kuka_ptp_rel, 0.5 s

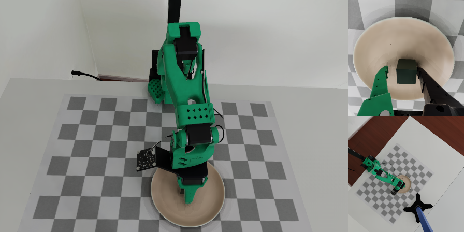R joints -10 22 2 66 -5, 227 41 17, 1 1 -100, -100 -7 -1, 40. Camera 415 -10 469, -61 4 -79, -3 100 7

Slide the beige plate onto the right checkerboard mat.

PTP_REL {A1 -0.17, A2 -19.45, A3 9.81, A4 4.40, A5 1.26}
GRIP(40.0)
